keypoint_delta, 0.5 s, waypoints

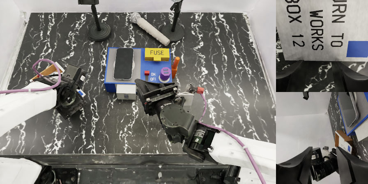R 11 522 263, -33 20 92, 10 98 -18, 44. L -247 695 248, -30 92 26, 73 4 68, 41. Camera 717, 0 91 42, 100 0 0

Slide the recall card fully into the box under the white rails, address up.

R501500500497496501498505500 L502496507504497503509502510
